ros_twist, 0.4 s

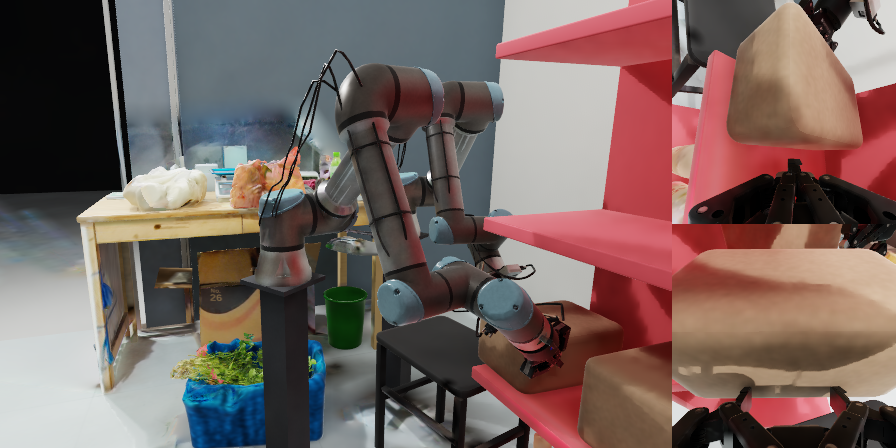R -526 -20 37, -55 42 -72, 60 80 0, 87. L -650 195 100, -17 -76 -62, -39 -53 75, 0. Camera -785 1114 557, 59 -78 -21, -79 -61 0

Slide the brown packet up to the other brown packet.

right_twist: {linear: {x: -0.020, y: 0.017, z: 0.008}, angular: {x: -0.01, y: -0.01, z: 0.02}}
right_gripper: {position: 0.088}
left_twist: {linear: {x: 0.007, y: 0.051, z: 0.011}, angular: {x: -0.04, y: 0.08, z: -0.04}}
left_gripper: {position: 0.000}
